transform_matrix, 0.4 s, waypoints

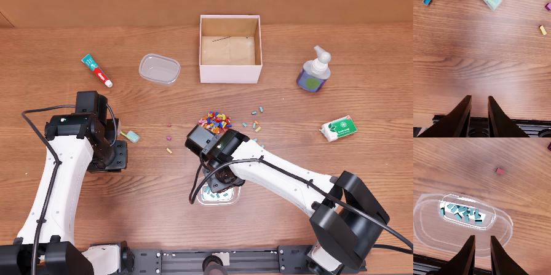R 197 -20 81, -4 -3 -100, 38 -92 1, 16. L 230 260 140, -1 -1 -100, 4 -100 1, 19. Camera 24 31 909, 34 0 -94, -2 -100 0
right matrix: 0.924 0.380 -0.037 0.197 0.379 -0.925 -0.031 -0.020 -0.046 0.014 -0.999 0.081; gripper: 0.016
left matrix: 0.999 0.044 -0.006 0.230 0.044 -0.999 -0.009 0.260 -0.006 0.008 -1.000 0.140; gripper: 0.019

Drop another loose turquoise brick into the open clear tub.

right matrix: 0.733 0.680 -0.012 0.277 0.680 -0.733 -0.015 -0.046 -0.019 0.003 -1.000 0.090
left matrix: 0.999 0.044 -0.005 0.230 0.044 -0.999 -0.009 0.260 -0.006 0.008 -1.000 0.140; gripper: 0.020
